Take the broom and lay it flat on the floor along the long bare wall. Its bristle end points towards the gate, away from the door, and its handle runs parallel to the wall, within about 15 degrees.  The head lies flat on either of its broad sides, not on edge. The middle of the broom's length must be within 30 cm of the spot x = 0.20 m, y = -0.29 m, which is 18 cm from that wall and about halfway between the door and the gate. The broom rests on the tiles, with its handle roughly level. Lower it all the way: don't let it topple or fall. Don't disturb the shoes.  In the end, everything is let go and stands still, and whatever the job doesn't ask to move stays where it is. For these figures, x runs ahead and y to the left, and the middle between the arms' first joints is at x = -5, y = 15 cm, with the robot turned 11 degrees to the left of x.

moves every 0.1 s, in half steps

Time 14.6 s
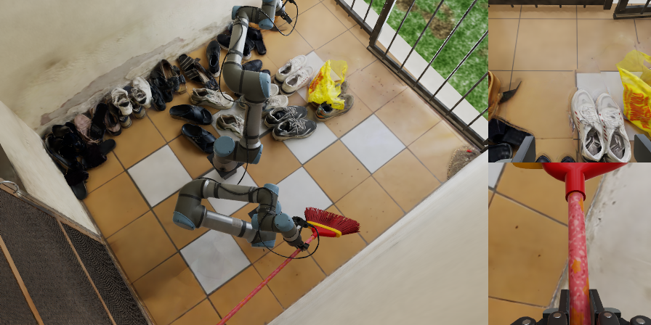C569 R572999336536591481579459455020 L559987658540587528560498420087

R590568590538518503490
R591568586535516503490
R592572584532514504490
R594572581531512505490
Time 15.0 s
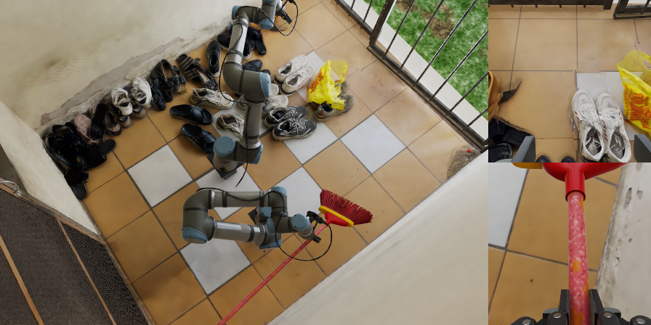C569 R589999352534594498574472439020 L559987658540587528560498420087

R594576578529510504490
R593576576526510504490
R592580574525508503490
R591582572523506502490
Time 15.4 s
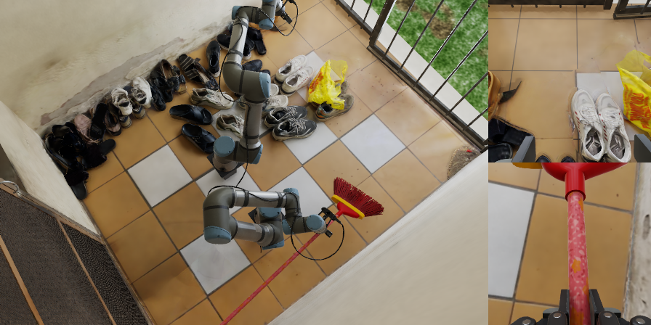C569 R606999365532594512571485431020 L559987658540587528560498420087

R588586569523504499490
R588588569520504500490
R585592570518504499490
R584594568518506499490
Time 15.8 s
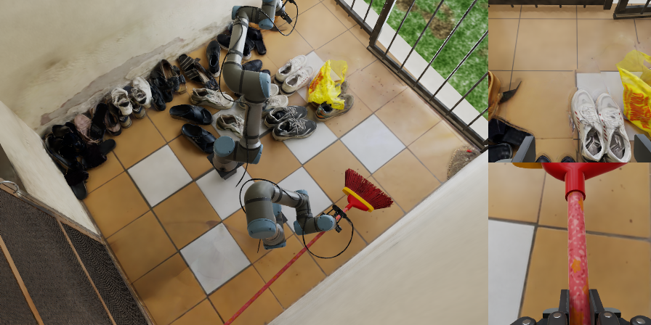C569 R623999378534591524569493428020 L559987658540587528560498420087

R579598565518506496490
R579600565516506495490
R574604564513506492490
R573608563513506492490
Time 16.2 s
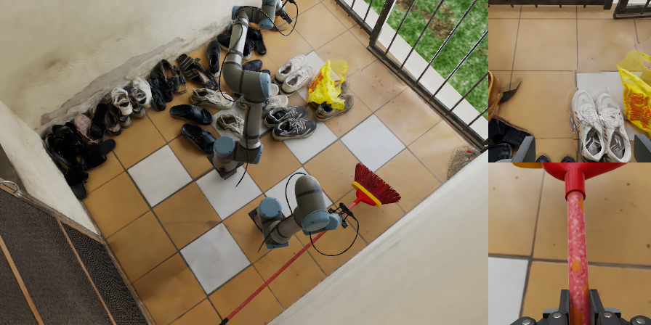C569 R635999388538587531566498425020 L559987658540587528560498420087

R563606556510506493490
R557602551510506493490
R547592544508506493490
R543588539508506493490
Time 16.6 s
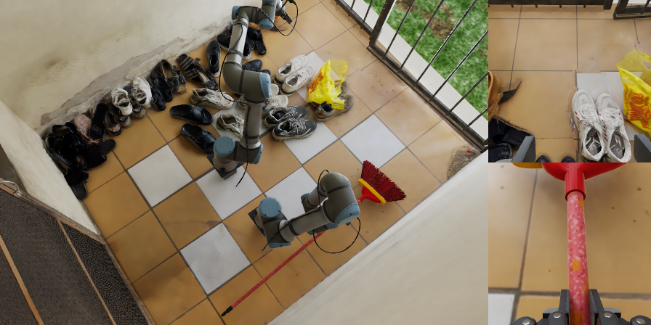C569 R647999399545582535562500422020 L559987658540587528560498420087

R535574533505506494490
R529568528505506494490
R521556523504504495490
R517550517504504495490
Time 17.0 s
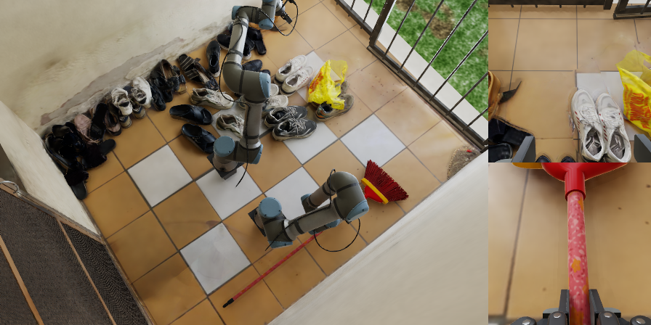C569 R652999404549579536560500420020 L559987658540587528560498420087

R511538513
R507530510502502497490
R504520508
R502516507
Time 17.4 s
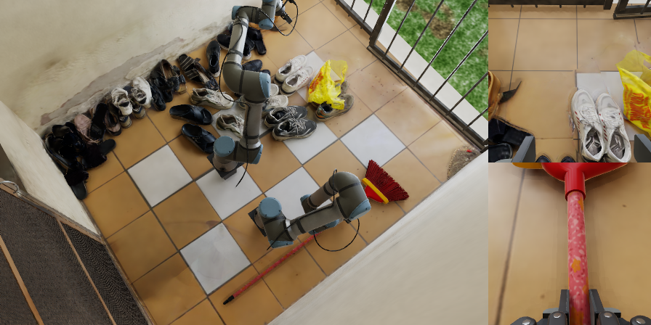C569 R654999406551578537559500419020 L559987658540587528560498420087

R500508503
R500506500
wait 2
R498504499
R498506499
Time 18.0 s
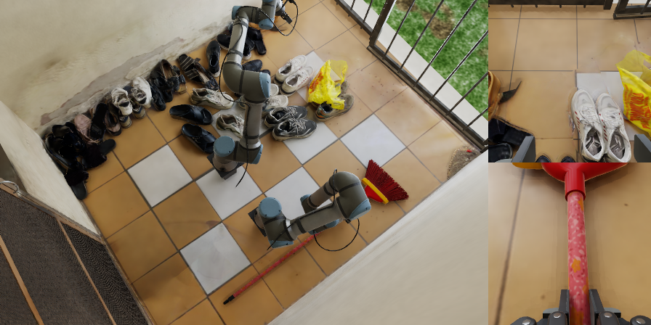C569 R654999406551578537559500419020 L559987658540587528560498420087

R500506500
R500506500
R500506500
R500506500
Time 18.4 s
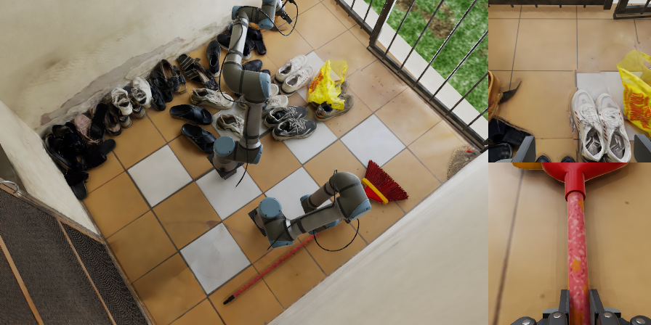C569 R654999406551578537559500419020 L559987658540587528560498420087

R500504500
R500506500
R500506500
R500506500
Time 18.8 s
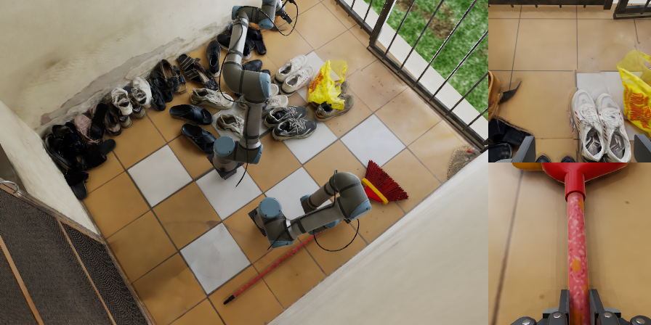C569 R654999406551578537559500419020 L559987658540587528560498420087

R500500500
hold
R500498500
hold
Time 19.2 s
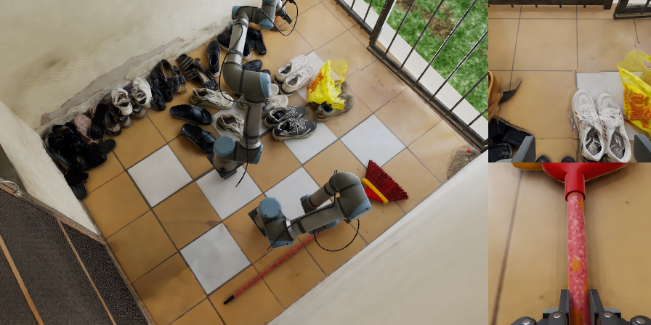C569 R654999406551578537559500419020 L559987658540587528560498420087

hold
hold
hold
R498500499500500500524
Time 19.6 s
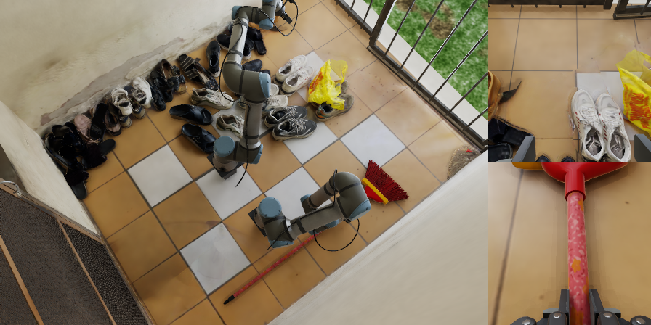C569 R654999406551578537559500419020 L559987658540587528560498420087

R500498500500500500524
R500498500501500498524
R500498500500500500514
R498498499
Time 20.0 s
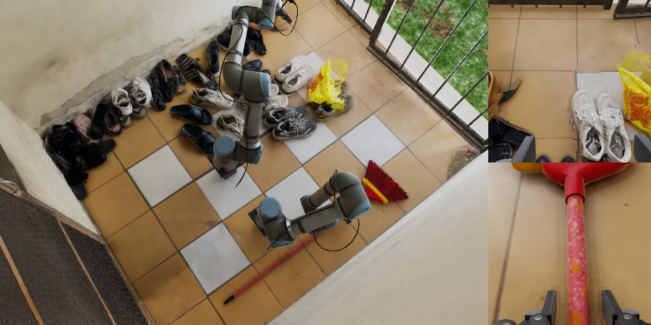C569 R654999406551578537559500419044 L559987658540587528560498420087

R498496499
R500478500
R502464501
R499436502501500498513
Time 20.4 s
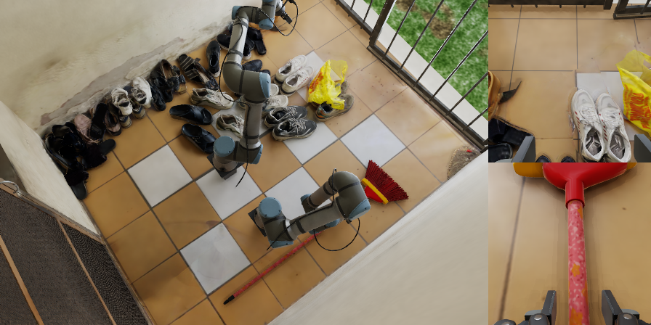C569 R654999406551578537559500419044 L559987658540587528560498420087

R500418503501500498513
R495392506500500500525
R495382511500500500514
R489376515500500500525
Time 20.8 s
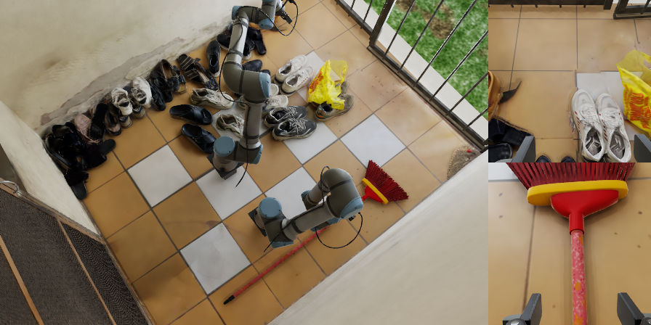C569 R653999407551578537559500419070 L559987658540587528560498420087

R489380519500500500514
R487396521500500500517
R487410521500500500505
R489438515
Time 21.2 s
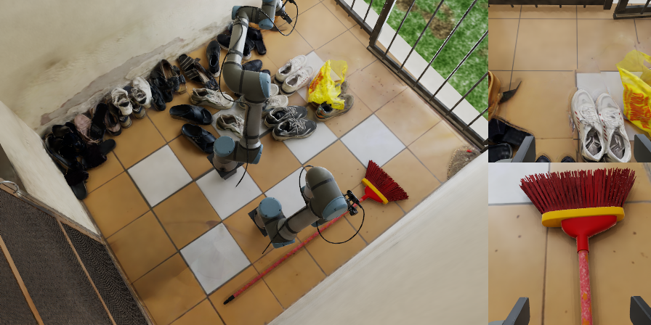C569 R651999410551578537559500419088 L559987658540587528560498420087

R492452511
R496478505
R498488503
hold
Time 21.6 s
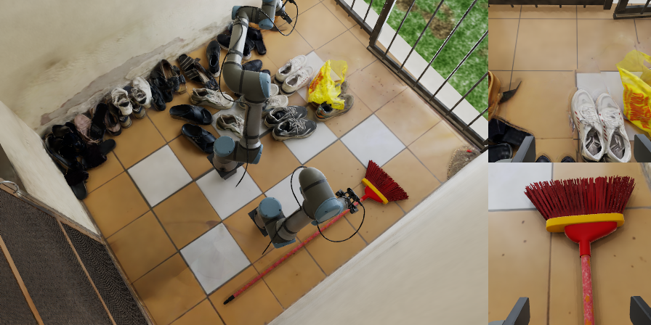C569 R650999411551578537559500419088 L559987658540587528560498420087

hold
hold
hold
hold
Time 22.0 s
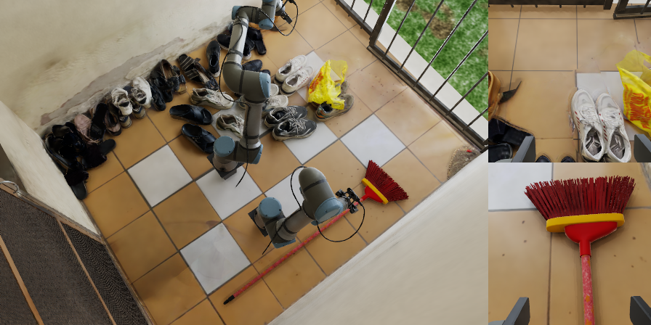C569 R650999411551578537559500419088 L559987658540587528560498420087

hold
hold
hold
hold
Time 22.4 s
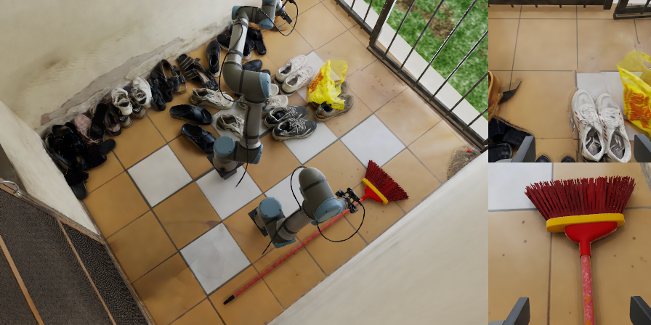C569 R650999411551578537559500419088 L559987658540587528560498420087

hold
hold
hold
hold
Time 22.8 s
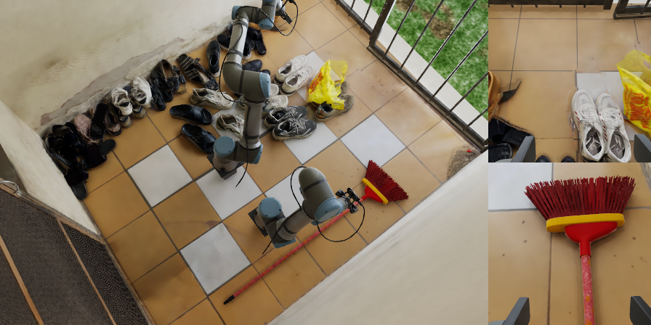C569 R650999411551578537559500419088 L559987658540587528560498420087

done
